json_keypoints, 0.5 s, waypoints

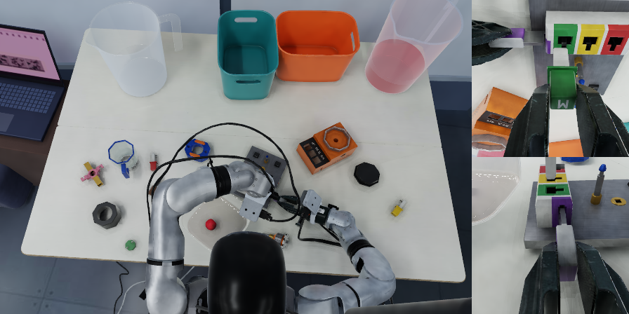R 287 -106 31, 37 89 -26, 92 -39 0, 12. L 300 -47 107, 31 -13 -94, 38 92 0, 17. Camera -16 21 990, 41 1 -91, 5 -100 1
{"right": {"points": [242.7, -213.1, 61.2, 272.7, -99.9, 30.6, 302.2, -112.3, 30.6]}, "left": {"points": [263.4, -32.1, 220.4, 307.1, -30.2, 107.2, 293.2, -64.1, 107.2]}}

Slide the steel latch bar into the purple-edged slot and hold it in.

{"right": {"points": [248.4, -196.7, 60.9, 283.9, -85.7, 30.6, 302.3, -93.4, 30.6]}, "left": {"points": [263.1, -32.3, 220.4, 303.8, -38.0, 107.2, 296.1, -56.7, 107.2]}}
